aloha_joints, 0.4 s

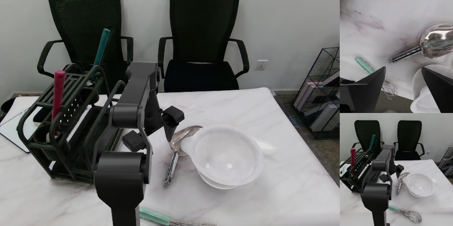R joints -36 110 98 -85 11 -42, 223 251 131, 8 -22 -97, 99 13 6, 64. Camera 36 -80 642, 40 59 -70, 84 -55 1
[-0.623, 1.926, 1.711, -1.482, 0.197, -0.732, 0.75]

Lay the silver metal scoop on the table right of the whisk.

[-0.686, 2.195, 2.090, -1.534, 0.164, -0.576, 0.75]
